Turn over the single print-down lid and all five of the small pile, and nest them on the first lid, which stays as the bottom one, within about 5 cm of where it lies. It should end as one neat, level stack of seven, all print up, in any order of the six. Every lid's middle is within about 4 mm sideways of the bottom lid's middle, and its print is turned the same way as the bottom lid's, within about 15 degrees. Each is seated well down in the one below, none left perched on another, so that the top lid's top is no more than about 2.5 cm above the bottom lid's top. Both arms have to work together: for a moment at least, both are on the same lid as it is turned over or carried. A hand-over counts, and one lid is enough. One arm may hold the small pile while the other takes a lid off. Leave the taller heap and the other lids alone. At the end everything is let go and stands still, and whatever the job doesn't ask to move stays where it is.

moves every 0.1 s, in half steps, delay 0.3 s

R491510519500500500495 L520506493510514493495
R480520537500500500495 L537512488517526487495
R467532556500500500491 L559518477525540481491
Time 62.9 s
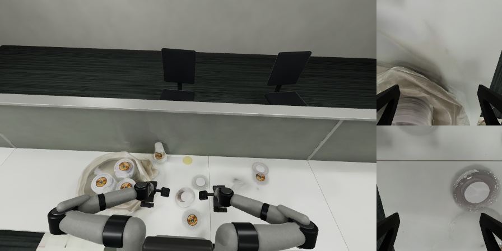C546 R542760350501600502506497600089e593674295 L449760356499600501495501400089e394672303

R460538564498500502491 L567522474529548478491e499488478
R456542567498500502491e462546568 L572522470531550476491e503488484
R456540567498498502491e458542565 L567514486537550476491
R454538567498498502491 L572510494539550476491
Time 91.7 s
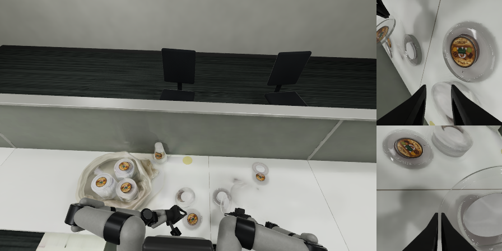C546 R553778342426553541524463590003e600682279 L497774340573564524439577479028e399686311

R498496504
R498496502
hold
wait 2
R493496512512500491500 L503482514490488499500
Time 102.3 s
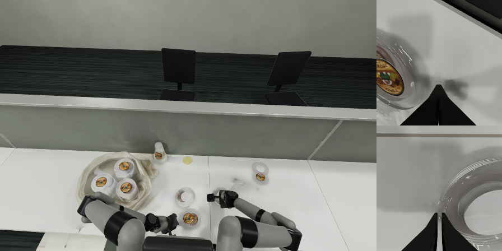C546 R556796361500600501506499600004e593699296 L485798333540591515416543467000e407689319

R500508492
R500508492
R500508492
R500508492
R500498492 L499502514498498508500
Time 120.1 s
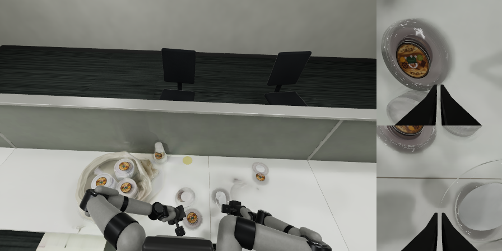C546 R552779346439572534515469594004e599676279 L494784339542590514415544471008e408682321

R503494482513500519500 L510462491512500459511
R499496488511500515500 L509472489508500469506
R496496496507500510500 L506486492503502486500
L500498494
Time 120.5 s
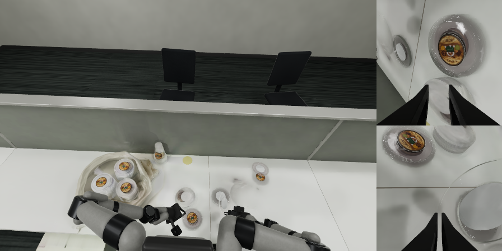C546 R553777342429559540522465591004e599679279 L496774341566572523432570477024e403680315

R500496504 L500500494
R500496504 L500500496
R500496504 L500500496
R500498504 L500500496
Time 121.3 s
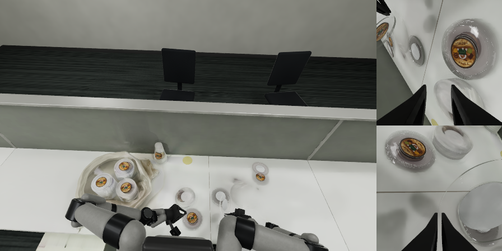C546 R553777340426553542524463590004e600681279 L497771340573564525439577479028e401681313

R489488511490508509500 L500490506491490490500
R477476523481516519500 L501482514481480481500
R464462536472522530500 L499474524468470472500
R458458541466526536500 L500468528464468468500
R452454543466528538500 L498466528462466468500
R450456541466528538500 L498468528462464466500e479520475
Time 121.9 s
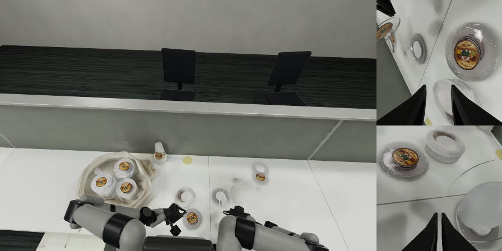C546 R550773345424549544537477590004e599680279 L497768342577559525451579463028e400682312

R450456541464526538500 L500466530462464466500e478524473
R452454541464526540500 L495472524460464466500
R450452541466526540500 L497472524460466466500
R450454539466526540500 L498470528462466466500
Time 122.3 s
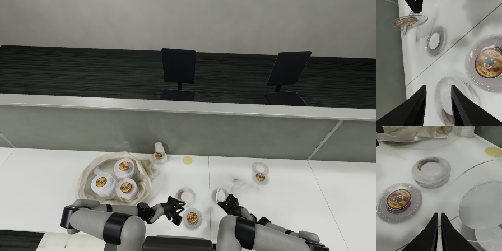C546 R541765354423540549557511581004e599679279 L497760349583547531482574435028e397684308

R448454539464526540500 L500464532464464466500
R448452541464526540500 L498468528462464468500
R448452541466528538500 L500468528462466466500e489518487
R450452541466528538500 L498468532462466466500e491520488
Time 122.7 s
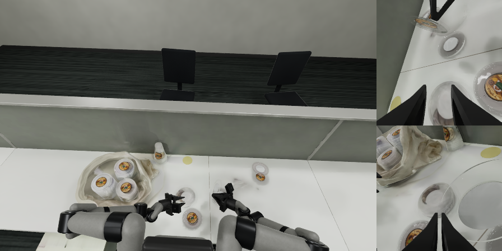C546 R534757362423532556564542564004e599679280 L497755354584538538512557418028e395686306

R448452541466526540500 L500476528460464466500
R450452541466526540500 L502476530462464468500
R448450541466526540500 L516482535462466466500
R446450539466524540500 L524486541464466466500
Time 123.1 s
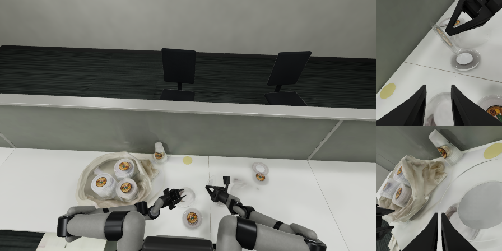C546 R524748372429526566558575532004e599681283 L496747361580530552547523414028e394690304

R454458531474518534500 L534500532470474472500
R463466522481514525500e491506525 L534508526477480477500
R481482511491508513500e493496514 L523512511485490489500
R492488504 L511522487488496495500
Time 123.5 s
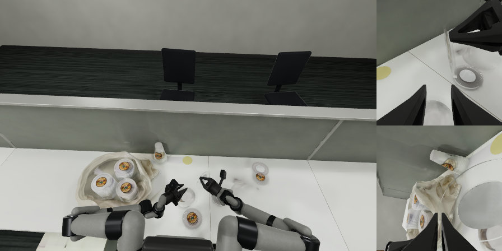C546 R516739380435524572539592504004e598685287 L499744369573526563567492426028e395698305

R502498504 L501520488492500500500
Le500494504
Le500490506
hold
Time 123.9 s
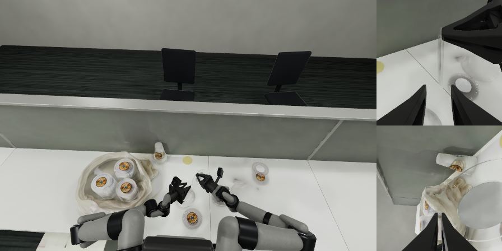C546 R513737381436524573534594499004e597686289 L503746370572526564569483430028e396710303

L496504502
L498504500
L498504500
hold
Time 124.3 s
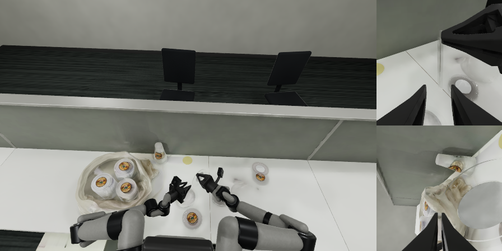C546 R513737381437524574534594499004e597686289 L503745370572526564569483429028e396709303

hold
hold
hold
L521504511
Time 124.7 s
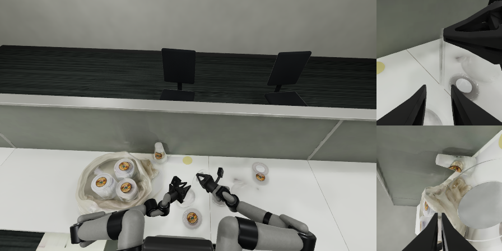C546 R513737381437524574534594499004e597686289 L502746370572526565569483430028e397711304

L539508524
L550508529502500498495
L548510529502500498495
L536508528502500500491
L527502522502500500494
L515498511502502500491
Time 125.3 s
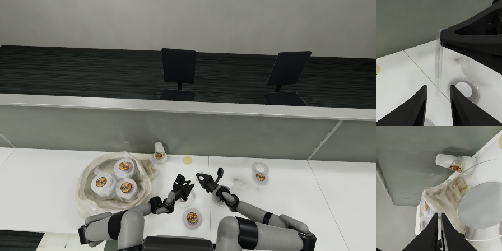C546 R513737381437524574534594499004e597686289 L509748374572527564569483430025e401718305

L506498506502502502492
L502496502502500502493
L502498502502500502495
L502498500502502500495
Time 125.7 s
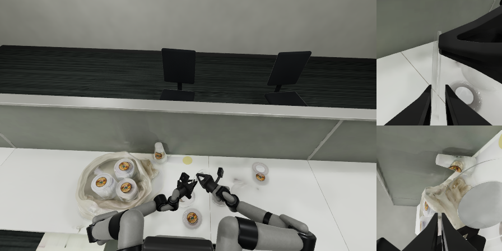C546 R513737381437524574534594499004e597686289 L513750378572527565570482430010e406722307

L502496500502502500495
L502496500502500500495
L502498502502500500495
R500500498500500500514 L502498500500500500506
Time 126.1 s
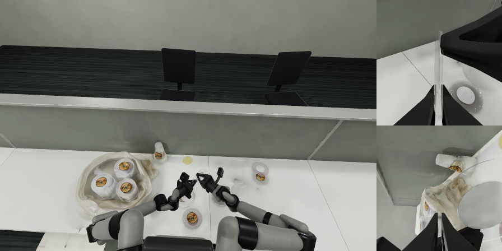C546 R513737382437524574534594499004e597686289 L513750378571527565570483430005e406722308

R500500498500500500512
R513494483500500500507 Le503516490
R526490466 Le503518488
R543492453500496496500 L492506504500502500500
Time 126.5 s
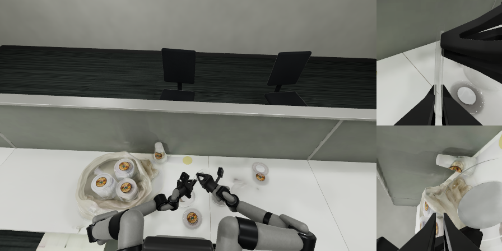C546 R513737382437524574534594499015e597684288 L513749378571527565570483430005e406723307

R547498449499490490500 L481512517502504504500
R546512461503478480500 L476520505513512513500
R538524472506468472500 L473524492523518523500
R537538486510462463500 L478524473530524528500e475478483
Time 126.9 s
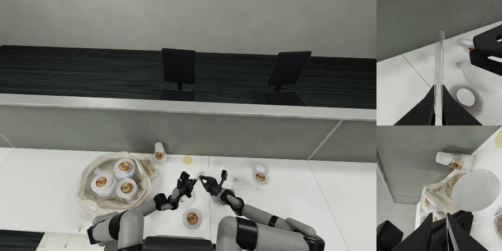C546 R520735374435525572536593499015e598677283 L513749379573526563568483429005e405723306

R533542490510456459500 L484528463530526530500e477478483
R532546492510454459500e495498520 L488526459530528530500
R525544490510454461500e493502524 L490526459530528530500
R524538493510452459505 L486520465532526530500
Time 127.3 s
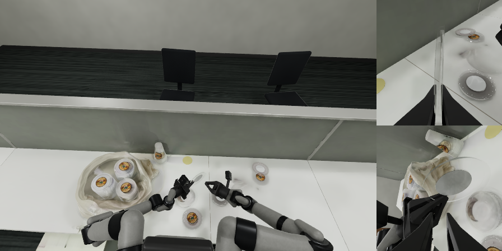C546 R528743369426540554556582516015e598672281 L509753376577527557557511418005e401718305

R524534497512452461505 L486520465532528530500
R528544494510454459500 L488520461530528530500
R527548490508454459500 L486520465532528530500
R526544492508454461500 L488520463532528530500
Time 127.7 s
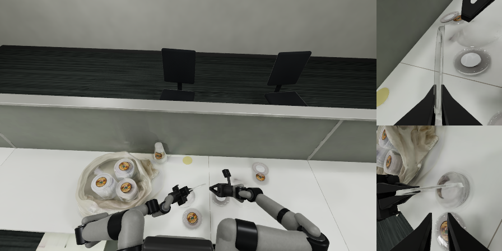C546 R533751367425556535566565538018e597672285 L507758368581532548537536414005e398714304

R528542494510454461500 L488520465532528530500
R530544492510454459500 L488520465532526530500
R530544492508454459500 L488518465532526530500
R530546492508454459505 L488520465532528530500e498468506
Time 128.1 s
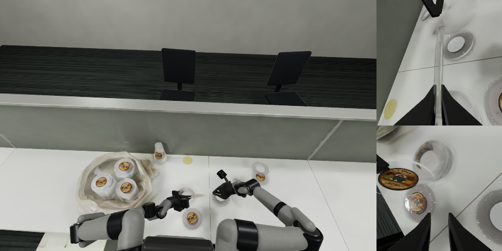C546 R540762364438578513564539567019e596676291 L505763358582542538505562422005e396707303

R529548490508454461505 L486520469532528530500e500468508
R529546490508454461500 L484522475534526530500
R532544492508454459500 L484522473534526530500
R530542494508454459500 L486524469532526530500
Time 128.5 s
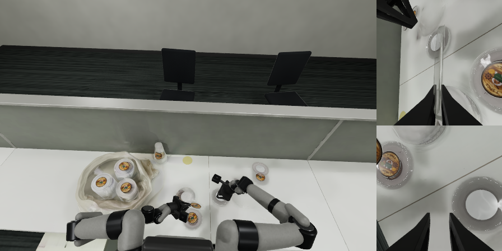C546 R546771363461592502546518587023e594678295 L504768348581551530475575439005e395702304

R530542496508454459500 L486520471534524530500
R524532499506464468500 L491512481527518522500
R518522499505474476500 L493508486519514517500e505482510
R512508503503486486500 L496502500513506509500e505486510
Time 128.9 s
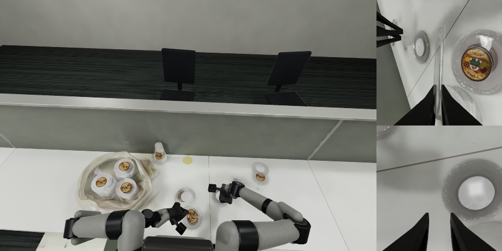C546 R553781361489599499517503598024e592680298 L501773341574561528448579466005e395698304

R506502504502496496500 L497498512506500504500
R504500504 L501496516
R504500502 L501498512
R504502502 L501498510
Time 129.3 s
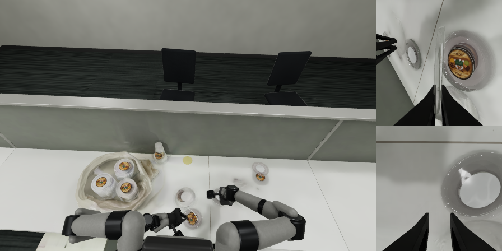C546 R554784360499600500506501600024e591681301 L500775337572565526440576475005e395695305

R504502502 L501498510
R504500502 L500498506
hold
hold
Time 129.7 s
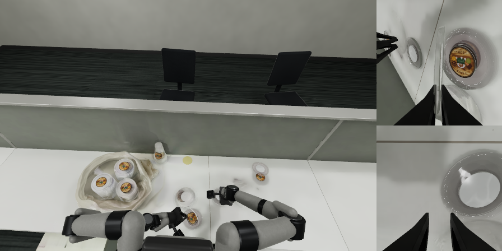C546 R555784360500600500506501600024e591681301 L500774338571565527440576476005e395695305

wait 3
R498524502 L507516510
R496548504 L513532519
R492562500 L509532514
R488560501 L504518498
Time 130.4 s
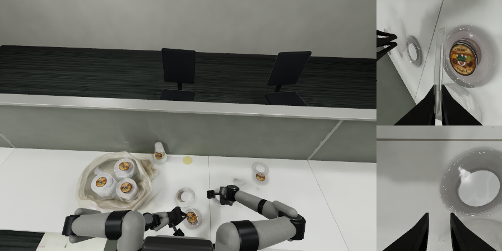C546 R555785361500600500506500600024e591683301 L500775339571564528441577476005e396696305

R492542504 L500506496500500500514
R494528502 L496506496500500500509
R496520502 L486518493500500500514
R498520502 L477532491500500500508
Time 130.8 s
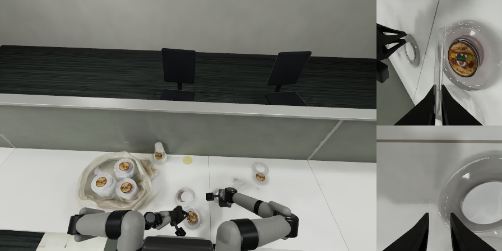C546 R555796361500600499506501600024e589688304 L502778341571564529440577476009e397700307

R498512502500500500495 L469544486498502502509
R498508498500500500495 L465548482498502504505
R498506496500500500491 L465546484496502506500
R498506494498500500491 L467544484496502508500
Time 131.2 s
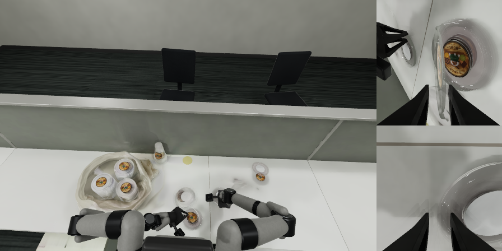C546 R554798362500600500506500600022e589691305 L499783340571564529440576475024e397701306

R498506494498500500493 L461532480491502523495
R498506494498500500495 L448524475486500535495
R498506494498500500495 L453524481481500547491
R498506494498500500495 L463530492479500555491
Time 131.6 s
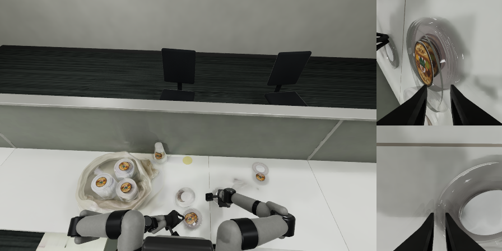C546 R554798363501600501506499600010e588691305 L492792338565571526434570473025e397701306

R500506494 L486516497488500533491
R500506494 L508498496496502504493
R500506494 L502500494498500498495
R500506494498500500506 L498502494498500500495
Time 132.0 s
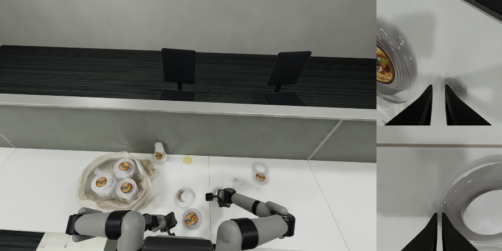C546 R554798363501600501506499600005e588691305 L484797335538591517416542466011e397698307

R500506494 L496502494
R500504494 L498502494
R500504494 L496502498
R500504494
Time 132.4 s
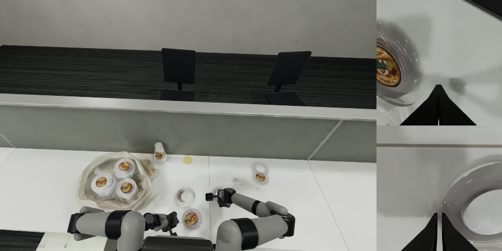C546 R554798363501600501506499600005e588691305 L485797335539590516416543466000e397698308

R500504494
R500506494
R500504494
R500504494
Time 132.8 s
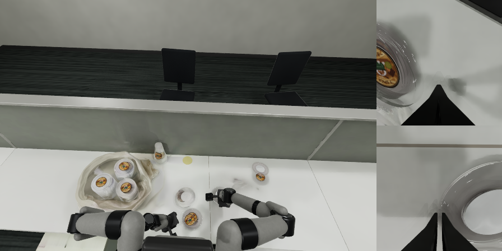C546 R554798363501600501506499600005e588691305 L485797335539591516416542466000e398698308

R500494494 L506508502493500518500
R500484494 L510516505484500539500
R500470496 L527506510492500527500
R500460500 L531498510
R504456502504502502500 L521500509
R502460496504502506500 L517502511
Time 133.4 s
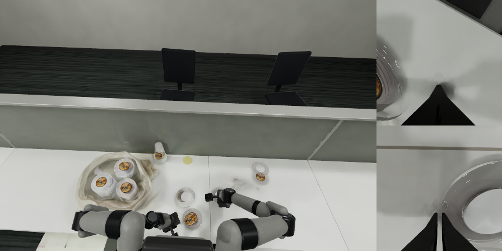C546 R553797361500600500504500600005e589690305 L486799334523597509410525464000e400700311

R503468488505502512500 L525498513
R503470490509502516500 L529496510
R503474488511502517500 L525498511
R503476488513502519500 L525498511
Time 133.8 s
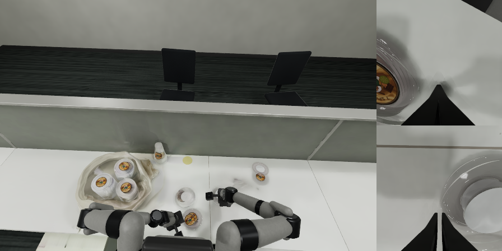C546 R553790361497600501505499600005e590685302 L488799335523597509410525464000e403703313

R503480482513502523500 L519498509
R503482478512502525500 L514500505
R505482480514502525500 L506500506
R503482482514502525500 L502500504
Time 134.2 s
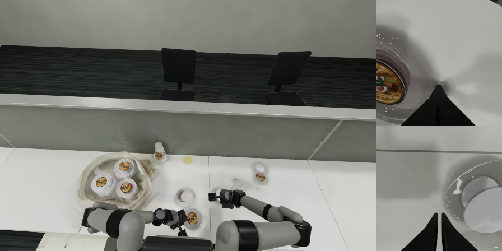C546 R553785358482598510505490599005e594679294 L493799337523597509410525465000e405705315

R503484478514502525500 L492492500
R503486480516502527500 L484482499
R507486480516504527500 L490464499
R511488477514504525500 L496452504
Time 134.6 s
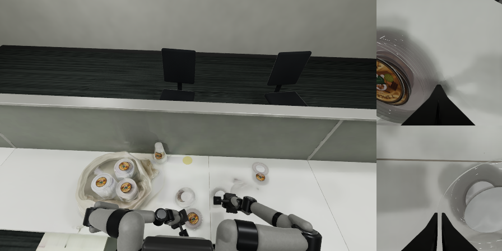C546 R552782353464591519507482598004e596676286 L494799337523597509410525465000e405705316

R509488477514504525500 L506440504503502488508
R507488478514504527500 L508436506509502475508
R509488479514502527500 L509438510514502463514
R509488481514502527500 L511440511517504455510
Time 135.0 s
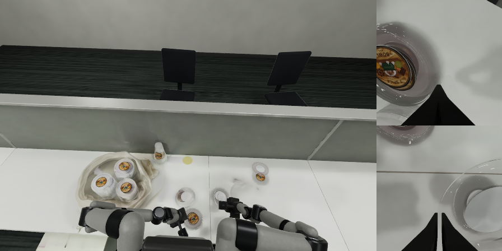C546 R552780349447580529511473596004e597674282 L493790337526596510411528465000e402700313

R507486482516504525500 L511444511519504451515
R505488480516502525500 L511444515523504449511
R505492482511502519500 L513456509517504457511e491482486
R505494490509502514500 L508470506512502469506e498488496
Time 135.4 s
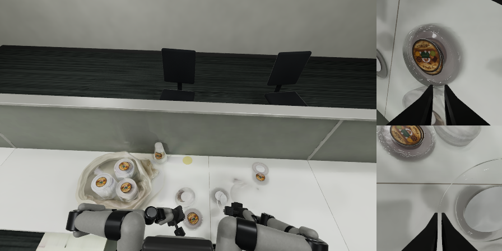C546 R552777345432564537519466592004e598676281 L496778339555582519424558471018e397693308

R500492498504500508500 L502486506507502486500
R504498504 L504492500
R502496506
R500496506
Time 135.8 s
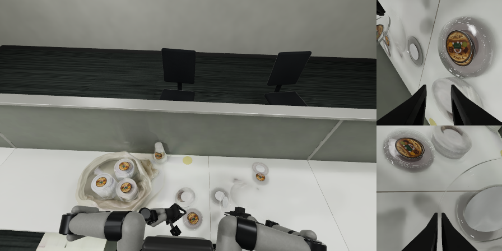C546 R553776341427554541523464590004e598679281 L497771340572564525439577478028e395690305

R500496504
R500496504
R500496504
hold
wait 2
